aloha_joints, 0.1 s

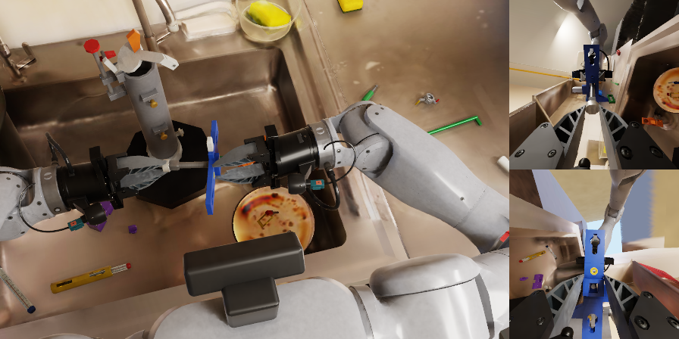R joints 106 32 -123 -114 -15 -53 16, 302 -5 353, -4 100 -1, 18 1 98, 30. L joints -6 -15 38 -106 32 -51 38, 337 89 346, 6 -100 1, -18 -2 -98, 20. Camera -71 19 1115, 43 -9 -90, -21 -98 0
[-0.108, -0.262, 0.664, -1.848, 0.566, -0.884, 0.671, 0.24, 1.853, 0.565, -2.151, -1.995, -0.270, -0.923, 0.273, 0.36]

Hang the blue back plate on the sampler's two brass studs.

[-0.110, -0.266, 0.666, -1.855, 0.556, -0.877, 0.664, 0.00, 1.853, 0.565, -2.151, -1.995, -0.270, -0.923, 0.273, 0.00]
